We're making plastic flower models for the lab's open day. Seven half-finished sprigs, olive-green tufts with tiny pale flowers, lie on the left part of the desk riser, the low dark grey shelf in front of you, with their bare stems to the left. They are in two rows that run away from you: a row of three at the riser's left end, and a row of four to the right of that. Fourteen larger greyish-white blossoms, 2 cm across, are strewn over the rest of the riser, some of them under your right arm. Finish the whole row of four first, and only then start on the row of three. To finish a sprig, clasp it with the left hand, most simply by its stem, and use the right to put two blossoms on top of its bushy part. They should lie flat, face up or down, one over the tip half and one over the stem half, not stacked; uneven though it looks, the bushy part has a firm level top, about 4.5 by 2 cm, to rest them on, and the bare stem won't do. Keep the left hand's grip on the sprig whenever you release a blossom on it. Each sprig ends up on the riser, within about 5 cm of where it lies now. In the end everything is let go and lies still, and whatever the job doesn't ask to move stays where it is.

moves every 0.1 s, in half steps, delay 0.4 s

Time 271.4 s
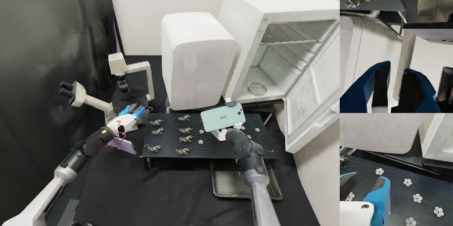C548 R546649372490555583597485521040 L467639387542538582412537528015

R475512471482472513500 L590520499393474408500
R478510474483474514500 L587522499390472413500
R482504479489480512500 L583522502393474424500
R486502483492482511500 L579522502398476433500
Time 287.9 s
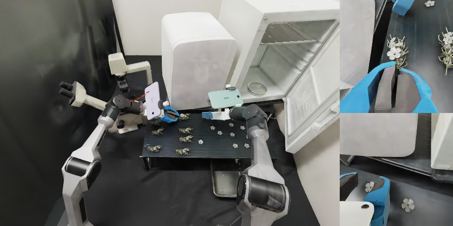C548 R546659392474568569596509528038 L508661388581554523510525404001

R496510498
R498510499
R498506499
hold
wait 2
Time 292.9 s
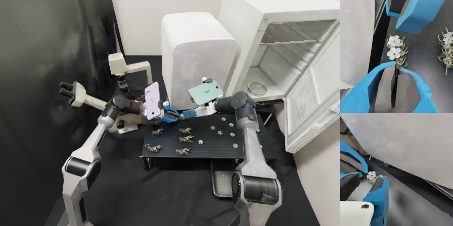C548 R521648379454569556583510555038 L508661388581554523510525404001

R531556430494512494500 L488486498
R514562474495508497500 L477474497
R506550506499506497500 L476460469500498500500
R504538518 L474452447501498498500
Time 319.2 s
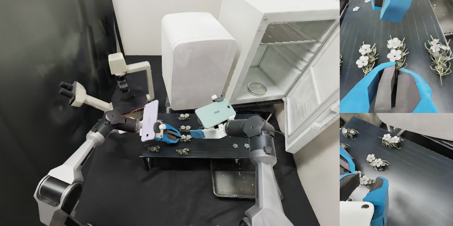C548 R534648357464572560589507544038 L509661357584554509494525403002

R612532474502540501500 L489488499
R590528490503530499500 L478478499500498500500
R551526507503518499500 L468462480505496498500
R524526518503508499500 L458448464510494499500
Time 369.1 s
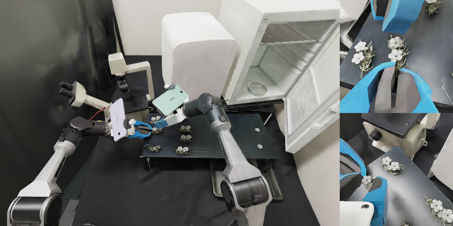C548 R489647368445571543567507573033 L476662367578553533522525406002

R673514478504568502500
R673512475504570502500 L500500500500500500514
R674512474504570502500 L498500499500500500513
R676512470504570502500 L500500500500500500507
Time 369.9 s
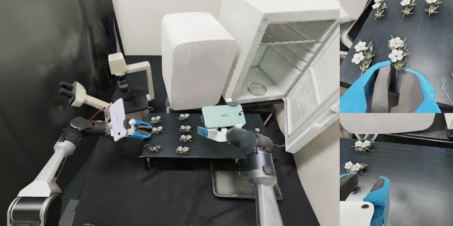C548 R543647359487567573599509508038 L476662367578553533522525406015

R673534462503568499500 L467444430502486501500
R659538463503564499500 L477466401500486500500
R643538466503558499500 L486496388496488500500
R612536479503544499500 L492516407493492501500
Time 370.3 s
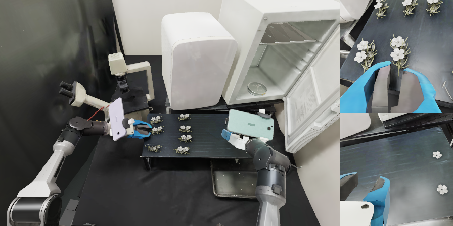C548 R570649353515565575595511472038 L473659367577553535524526406015

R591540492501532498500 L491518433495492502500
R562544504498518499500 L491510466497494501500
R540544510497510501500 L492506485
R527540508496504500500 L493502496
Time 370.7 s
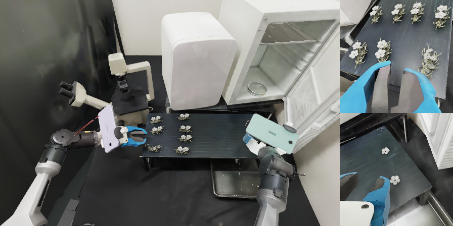C548 R592653348539562568581511443038 L471655350575553539530525408015

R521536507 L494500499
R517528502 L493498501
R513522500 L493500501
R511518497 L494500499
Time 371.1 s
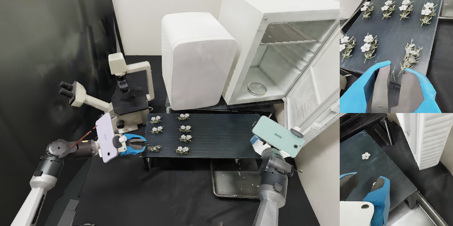C548 R599658350543562566577512438038 L471656346575553540531524408015

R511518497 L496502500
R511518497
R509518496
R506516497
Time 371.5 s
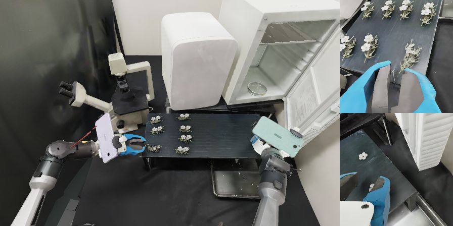C548 R600659350544562565577512437038 L471656346575553540532524408015

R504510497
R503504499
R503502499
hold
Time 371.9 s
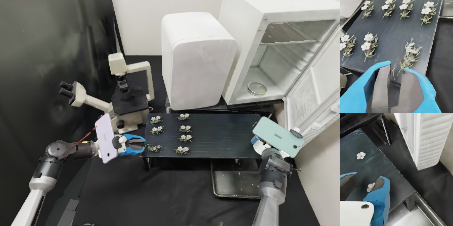C548 R600661350544563565577512437038 L470656346574553540532524409015

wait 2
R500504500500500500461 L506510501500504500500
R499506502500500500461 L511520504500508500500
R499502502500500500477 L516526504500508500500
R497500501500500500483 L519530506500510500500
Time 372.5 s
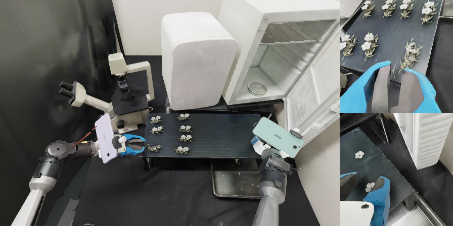C548 R601661350544563564577511437038 L470656346574553541532524409015

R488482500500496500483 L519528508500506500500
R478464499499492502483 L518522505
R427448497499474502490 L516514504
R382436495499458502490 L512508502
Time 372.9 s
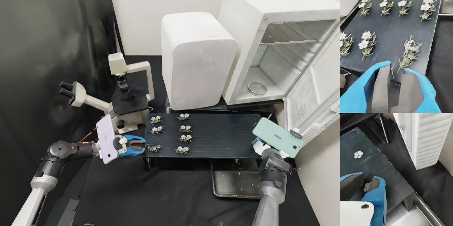C548 R601661350544563564577511437018 L471659346575554539530525408015

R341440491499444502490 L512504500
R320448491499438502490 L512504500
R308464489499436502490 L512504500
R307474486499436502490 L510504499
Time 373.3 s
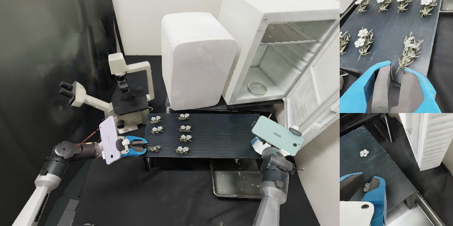C548 R594657349538564567582509444018 L472661347575554539530526408015

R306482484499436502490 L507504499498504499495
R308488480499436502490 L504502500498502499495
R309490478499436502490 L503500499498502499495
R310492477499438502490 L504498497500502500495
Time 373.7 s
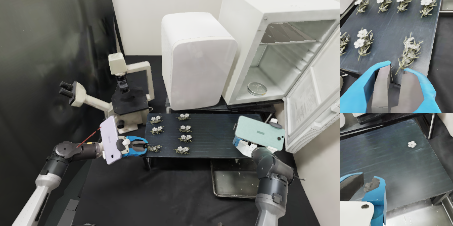C548 R567652348513566574596509475018 L472662347575554538529525408015

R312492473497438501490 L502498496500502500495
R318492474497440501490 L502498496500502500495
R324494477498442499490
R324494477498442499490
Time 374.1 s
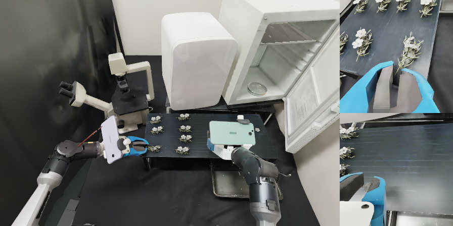C548 R536652346486567573599509511018 L473662347575554538529524407006

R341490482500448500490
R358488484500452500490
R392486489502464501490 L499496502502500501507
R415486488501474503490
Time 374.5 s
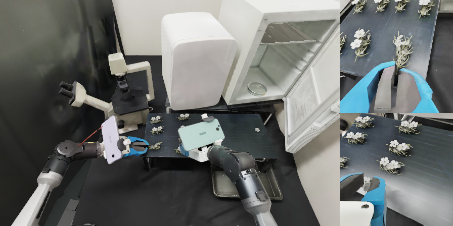C548 R507653341463570561589508544018 L473663346576554537528524407003

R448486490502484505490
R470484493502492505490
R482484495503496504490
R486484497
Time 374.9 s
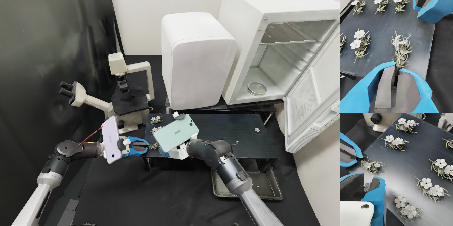C548 R489653340452571551578507563018 L473662347576554537528525407003

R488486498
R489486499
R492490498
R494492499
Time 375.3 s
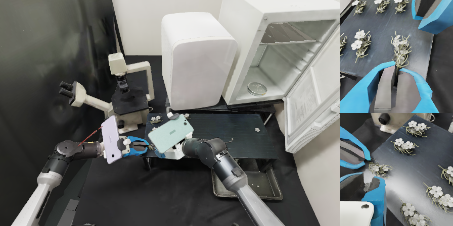C548 R486653339450571550576507565018 L473662347576554537528525407003

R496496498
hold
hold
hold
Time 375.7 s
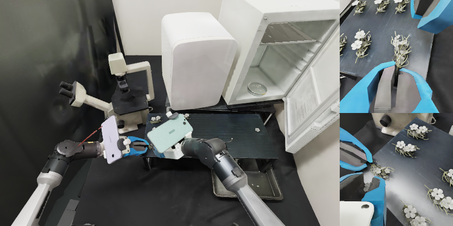C548 R485652339450570550575507565018 L473662347576554537528525407003

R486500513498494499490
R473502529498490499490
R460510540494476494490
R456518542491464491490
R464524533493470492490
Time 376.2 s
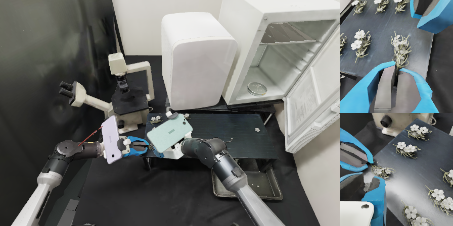C548 R485651340449570550575508565018 L473662347576554537528525407003

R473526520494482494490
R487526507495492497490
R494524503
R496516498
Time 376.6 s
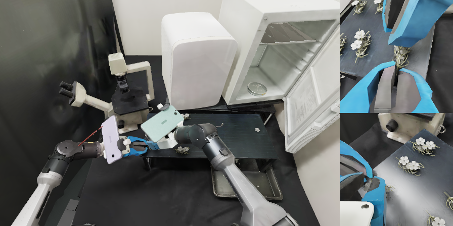C548 R477652348444572541565507576018 L473662347576554537528525407003

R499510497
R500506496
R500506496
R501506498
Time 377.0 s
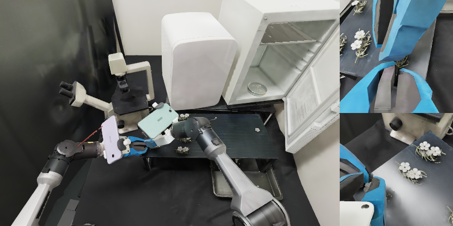C548 R475655350444574538563508577018 L473662347576554537528525407003

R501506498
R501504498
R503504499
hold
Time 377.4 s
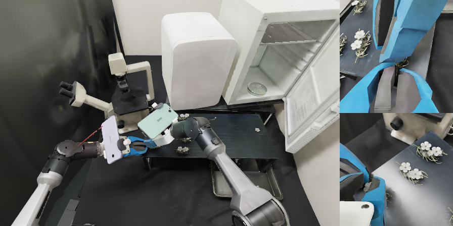C548 R475655350444574538563508577018 L473662347576554537528525407003

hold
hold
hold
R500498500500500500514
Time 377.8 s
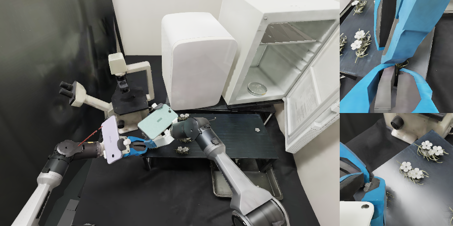C548 R475656349444574537563508578018 L473662347576554537528525407003

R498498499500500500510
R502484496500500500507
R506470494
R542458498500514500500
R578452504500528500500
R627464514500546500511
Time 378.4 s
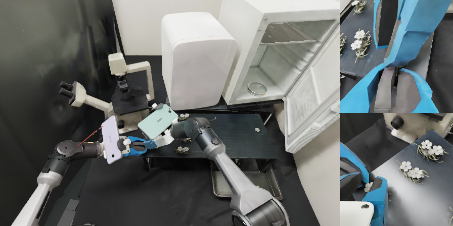C548 R475656349444574537563508578028 L473662347576554537528525407003

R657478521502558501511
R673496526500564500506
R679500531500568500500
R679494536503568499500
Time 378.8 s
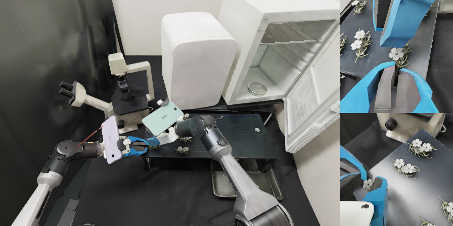C548 R484649351448573545572509569032 L473662347576554537528525407003

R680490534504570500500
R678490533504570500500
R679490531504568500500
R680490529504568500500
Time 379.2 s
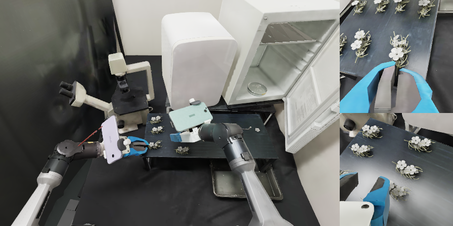C548 R513650355468574559592510538038 L473662347576554537528525407003

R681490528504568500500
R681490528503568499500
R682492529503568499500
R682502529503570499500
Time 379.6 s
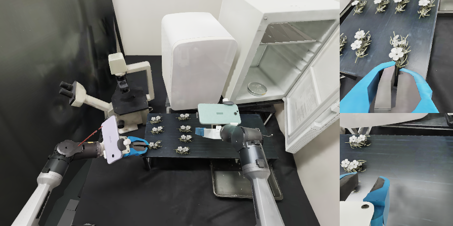C548 R542650361493574567599510500038 L473662347576554537528525407003

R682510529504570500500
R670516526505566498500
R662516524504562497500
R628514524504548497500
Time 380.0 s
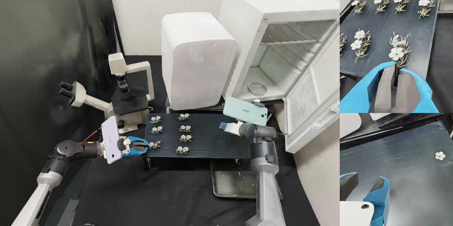C548 R571651364518574564592511462038 L473662347576554537528525407003

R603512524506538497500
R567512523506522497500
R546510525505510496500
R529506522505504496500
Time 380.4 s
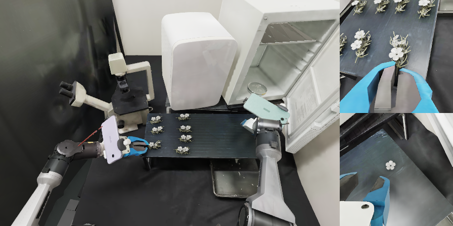C548 R596657368539575553573511432038 L473662347576554537528525407003

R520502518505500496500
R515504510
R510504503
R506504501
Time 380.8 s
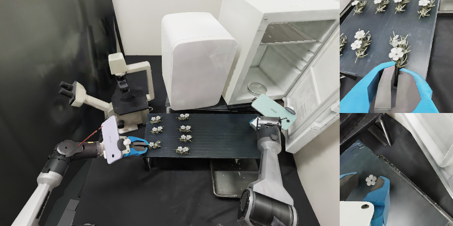C548 R604661371544574551566512426038 L473662347576554537528525407003

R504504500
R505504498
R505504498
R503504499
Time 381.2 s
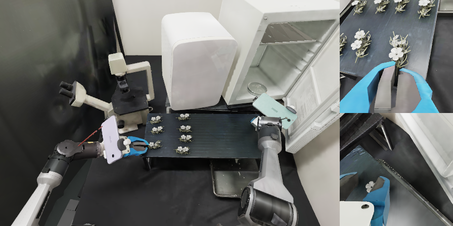C548 R606661372544573552566512426038 L473662347576554537528525407003

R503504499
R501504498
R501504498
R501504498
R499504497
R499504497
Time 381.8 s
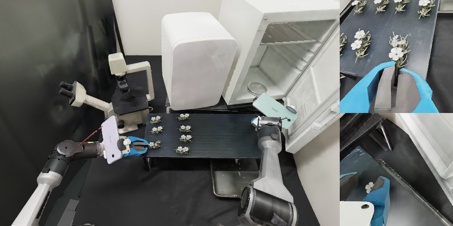C548 R606661373545572552566512426038 L473662347576554537528525407003

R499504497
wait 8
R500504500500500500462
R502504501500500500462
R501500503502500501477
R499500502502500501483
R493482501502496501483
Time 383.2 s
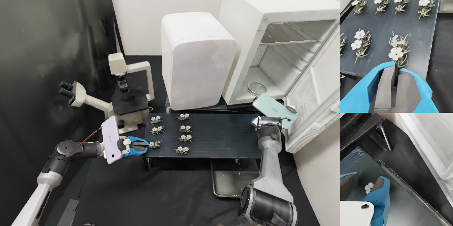C548 R607661372545572552567511426023 L473662347576554537528525407003

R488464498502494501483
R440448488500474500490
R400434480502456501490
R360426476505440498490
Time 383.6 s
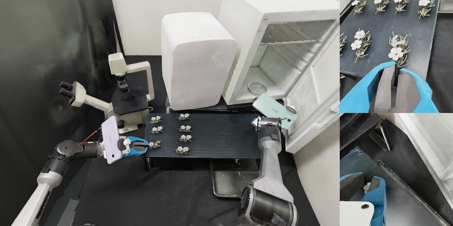C548 R607661372545572552567511427018 L473662347576554537528525407003

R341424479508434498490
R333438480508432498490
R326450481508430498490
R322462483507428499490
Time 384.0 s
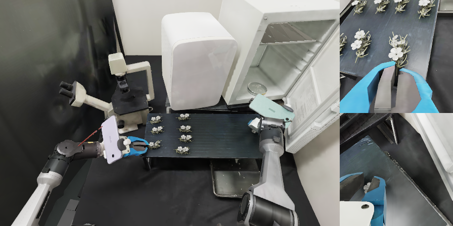C548 R595658368534575557580509440018 L473662347576554537528525407003

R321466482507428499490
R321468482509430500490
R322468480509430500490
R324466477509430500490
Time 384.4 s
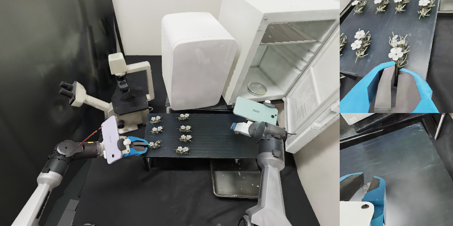C548 R568653364510575565596509475018 L473662347576554537528525407003

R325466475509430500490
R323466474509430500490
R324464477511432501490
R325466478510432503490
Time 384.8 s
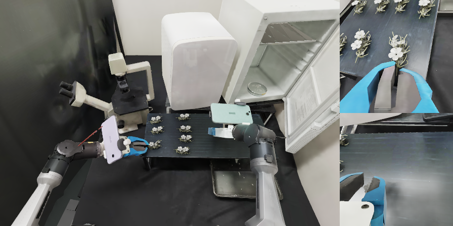C548 R541654360484576563599510514018 L473662347576554537528525407003

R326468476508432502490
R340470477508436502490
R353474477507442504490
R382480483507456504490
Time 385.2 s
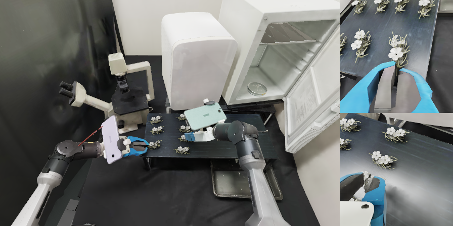C548 R513653355461576553586509551018 L473662347576554537528525407003

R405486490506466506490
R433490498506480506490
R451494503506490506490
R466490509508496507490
